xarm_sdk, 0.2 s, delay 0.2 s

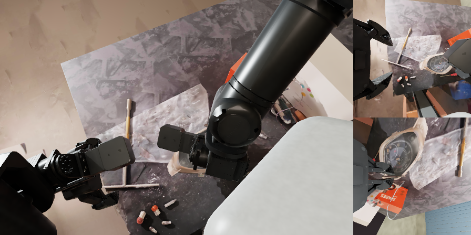R 275 -123 112, 33 -39 -86, 65 -57 50, 12. L 303 179 152, 3 -26 -97, -99 13 -7, 92. Camera 167 76 772, 28 -15 -95, -47 -88 0
right.set_servo_cartesian([274.9, -122.6, 112.3, 149.7, 3.9, 46.6])
right.set_gripper_position(107)
left.set_servo_cartesian([302.5, 179.2, 152.3, -175.9, -14.5, -98.8])
left.set_gripper_position(850)

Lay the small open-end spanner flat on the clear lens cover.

right.set_servo_cartesian([274.7, -122.9, 112.3, 149.8, 4.0, 46.6])
right.set_gripper_position(39)
left.set_servo_cartesian([302.3, 179.1, 152.2, -175.9, -14.5, -98.7])
left.set_gripper_position(848)
